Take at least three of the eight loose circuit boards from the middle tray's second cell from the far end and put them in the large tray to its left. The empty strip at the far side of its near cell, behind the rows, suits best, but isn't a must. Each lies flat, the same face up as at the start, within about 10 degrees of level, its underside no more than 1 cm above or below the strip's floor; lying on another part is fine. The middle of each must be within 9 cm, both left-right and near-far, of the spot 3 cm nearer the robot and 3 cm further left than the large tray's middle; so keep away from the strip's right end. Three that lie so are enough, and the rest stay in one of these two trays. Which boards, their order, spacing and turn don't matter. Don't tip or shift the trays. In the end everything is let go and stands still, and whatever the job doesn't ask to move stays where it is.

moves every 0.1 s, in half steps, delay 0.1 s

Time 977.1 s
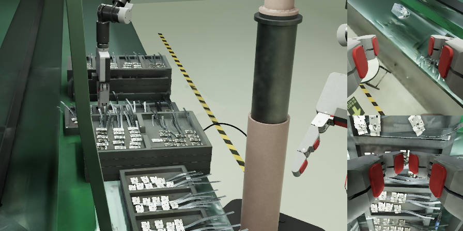C525 R425705716494600500477499597016e467565748 L584643484457566439418499557106e666581595 E500550

hold
hold
hold
hold
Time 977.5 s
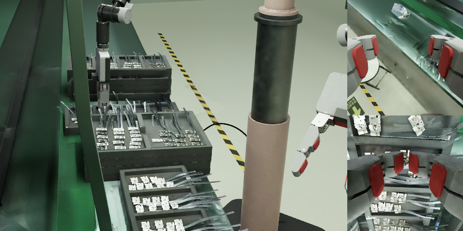C525 R425705716494600500477499597016e467565748 L584643484457566439418499557106e666581595 E500550

hold
hold
hold
hold
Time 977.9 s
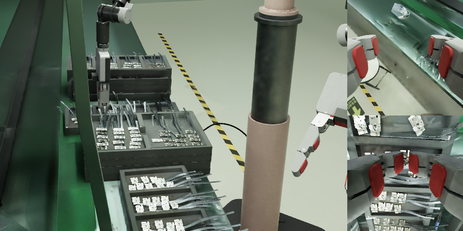C525 R425705716494600500477499597016e467565748 L584643484457566439418499557106e666581595 E500550

hold
R499488498500498497540
R500476497500496497540
R498478497500496497540
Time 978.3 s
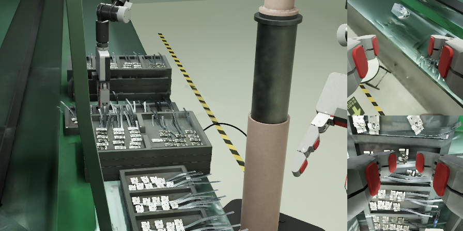C525 R425703716495600500476499597049e466564748 L584643484457566439418499557106e666581595 E500550

R500492500499498498540
R497500500500500500533
R501504502500500500515
R500506500
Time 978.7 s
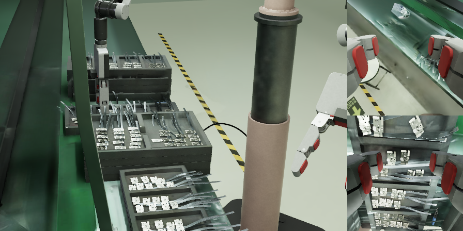C525 R424701716495600500475499597104e465563749 L584643484457566439418499557106e666581595 E500550

R499506498
R502506499
R502504499
R500504500
